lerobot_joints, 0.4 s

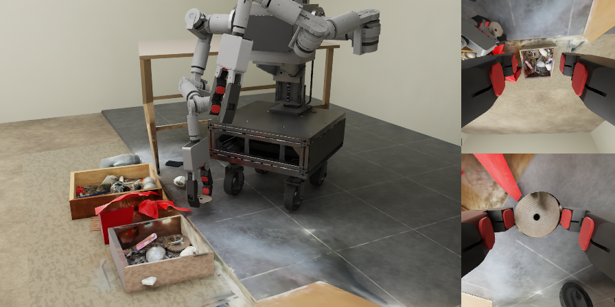R joints 116 -91 31 64 26 -77 -47, 394 -206 56, -1 8 -100, -99 -14 0, 84. L joints -166 -115 143 -57 -44 104 151, 596 29 545, 20 -14 -97, 63 78 2, 106. Torso joints 130. Base. Camera 1878 841 949, -81 -48 -34, -51 86 0
{"right_j1.pos": 116.3, "right_j2.pos": -90.8, "right_j3.pos": 31.2, "right_j4.pos": 64.2, "right_j5.pos": 25.6, "right_j6.pos": -76.7, "right_j7.pos": -46.9, "right_grip.pos": 80, "left_j1.pos": -165.5, "left_j2.pos": -115.3, "left_j3.pos": 142.8, "left_j4.pos": -56.5, "left_j5.pos": -44.1, "left_j6.pos": 103.7, "left_j7.pos": 150.7, "left_grip.pos": 100, "t1.pos": 129.5, "forward.pos": 0.0, "left.pos": 0.0, "turn_left.pos": 0.0}

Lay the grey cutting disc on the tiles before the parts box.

{"right_j1.pos": 116.3, "right_j2.pos": -90.9, "right_j3.pos": 31.0, "right_j4.pos": 63.6, "right_j5.pos": 25.6, "right_j6.pos": -75.6, "right_j7.pos": -47.1, "right_grip.pos": 62, "left_j1.pos": -165.5, "left_j2.pos": -115.3, "left_j3.pos": 142.8, "left_j4.pos": -56.5, "left_j5.pos": -44.1, "left_j6.pos": 103.7, "left_j7.pos": 150.7, "left_grip.pos": 100, "t1.pos": 129.5, "forward.pos": 0.0, "left.pos": 0.0, "turn_left.pos": 0.0}
